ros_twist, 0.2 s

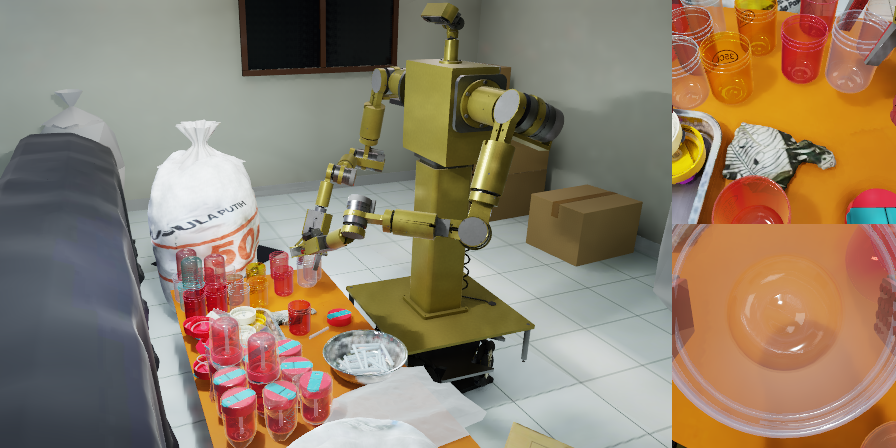R 419 -193 124, 33 21 -92, 45 -89 -5, 70. L 493 49 286, 10 -87 -48, -99 -11 0, 81. Camera 989 1675 997, -32 -88 -34, -94 34 0

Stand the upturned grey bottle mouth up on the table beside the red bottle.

right_twist: {linear: {x: -0.053, y: -0.067, z: -0.051}, angular: {x: -0.17, y: 0.01, z: 0.09}}
right_gripper: {position: 0.063}
left_twist: {linear: {x: 0.000, y: 0.000, z: 0.000}, angular: {x: 0.00, y: 0.00, z: 0.00}}
left_gripper: {position: 0.083}
